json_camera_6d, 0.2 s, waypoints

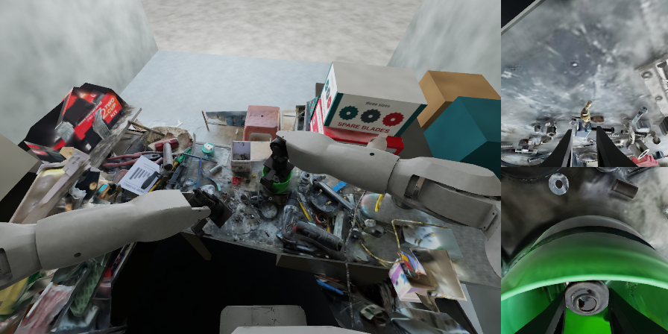R 111 43 855, 2 58 82, -82 -46 34, 33. L -94 176 771, 24 35 91, -71 -57 41, 19. Base. Head 0 55. Camera 767, -1 -57 -82
{"right": {"position": [0.111, 0.043, 0.855], "rotation": [-0.575, 0.673, -0.465, -0.818, -0.461, 0.344], "gripper": 0.033}, "left": {"position": [-0.094, 0.176, 0.771], "rotation": [-0.661, 0.742, -0.108, -0.711, -0.574, 0.407], "gripper": 0.019}, "base": [0.000, 0.000, 0.000], "head": [0.000, 0.967]}

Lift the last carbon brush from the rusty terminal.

{"right": {"position": [0.111, 0.043, 0.855], "rotation": [-0.575, 0.673, -0.465, -0.818, -0.461, 0.344], "gripper": 0.029}, "left": {"position": [-0.097, 0.185, 0.776], "rotation": [-0.663, 0.739, -0.115, -0.710, -0.573, 0.410], "gripper": 0.018}, "base": [0.000, 0.000, 0.000], "head": [0.000, 0.967]}
